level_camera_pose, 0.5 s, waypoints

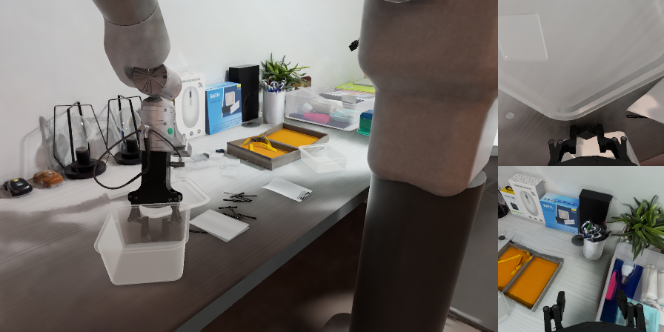R 318 81 1121, -77 56 31, 34 -4 94, 70. L -164 344 534, -4 94 -34, 99 0 -10, 28. Camera 361, 0 39 92, 100 0 0
R579520530423556531534496594070 L459586383496594466599500490028

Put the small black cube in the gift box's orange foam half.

L459578388496594466599500490021
